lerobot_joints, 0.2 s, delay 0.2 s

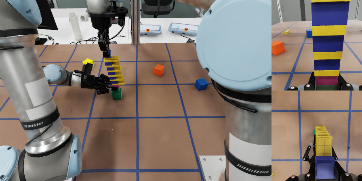R joints 127 -67 68 -92 -91 126, 458 131 291, 0 0 -100, -100 -2 0, 31. L joints -73 -115 -126 -74 22 139, 459 110 80, 1 -96 -26, -100 -1 -1, 32. Camera -138 6 668, 69 0 -72, -1 -100 -1
{"right_j1.pos": 127.0, "right_j2.pos": -66.5, "right_j3.pos": 67.8, "right_j4.pos": -92.2, "right_j5.pos": -91.0, "right_j6.pos": 126.3, "right_grip.pos": 36, "left_j1.pos": -73.3, "left_j2.pos": -115.5, "left_j3.pos": -126.5, "left_j4.pos": -73.9, "left_j5.pos": 22.0, "left_j6.pos": 138.6, "left_grip.pos": 36}

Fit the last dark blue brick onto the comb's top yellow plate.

{"right_j1.pos": 127.1, "right_j2.pos": -66.5, "right_j3.pos": 69.2, "right_j4.pos": -93.6, "right_j5.pos": -91.0, "right_j6.pos": 126.9, "right_grip.pos": 0, "left_j1.pos": -73.3, "left_j2.pos": -115.5, "left_j3.pos": -126.5, "left_j4.pos": -73.9, "left_j5.pos": 22.0, "left_j6.pos": 138.6, "left_grip.pos": 0}
